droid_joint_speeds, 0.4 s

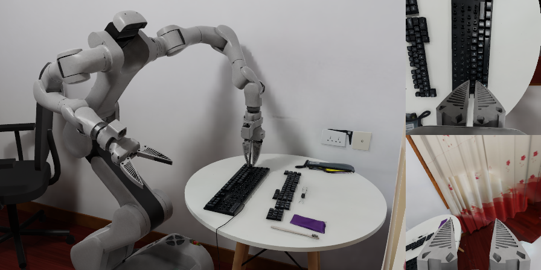R joints -123 16 13 -168 20 -29 10, 357 -273 244, 94 -2 -35, -12 -95 -28, 119. L joints -70 83 151 -126 -16 46 -49, 364 368 48, 0 0 -100, -99 -15 0, 13. Base. Camera 1197 -1258 842, -52 78 -34, 83 56 0

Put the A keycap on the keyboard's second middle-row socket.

[0.00, 0.00, 0.00, 0.00, 0.00, 0.00, 0.00, 0.01, 0.03, -0.02, 0.01, 0.03, -0.01, -0.02, 0.04, 0.92, 0.000, 0.000, 0.000]
